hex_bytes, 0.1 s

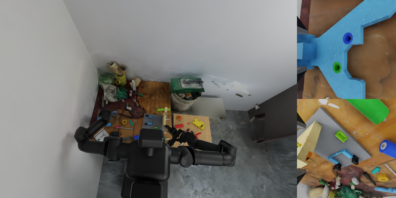R 206 1258 342, -52 65 55, -50 -75 42, 64. L -478 1344 471, -46 89 2, 6 5 -100, 52. Camera 1424, 2 88 47, 100 -2 0

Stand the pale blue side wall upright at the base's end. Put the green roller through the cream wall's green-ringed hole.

8237F481180D816774676800800800800800800844
